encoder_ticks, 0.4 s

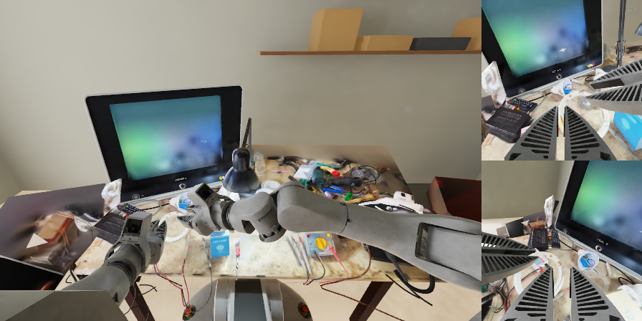R joints -43 -34 -71 -125 55 -45 -26, 222 205 173, 52 68 -51, 84 -51 18, 30. L joints 132 26 -6 -153 -22 41 22, 188 276 164, 89 7 -44, -2 -98 -19, 11. Base. Camera -240 25 642, 86 -1 -50, -1 -100 0
1558,1662,1240,627,2672,1540,1753,30,3550,2346,1983,312,1801,2512,2302,11,0,0,2048

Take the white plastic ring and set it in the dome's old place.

1558,1681,1223,670,2647,1564,1770,30,3550,2346,1983,312,1801,2512,2302,0,0,0,2048
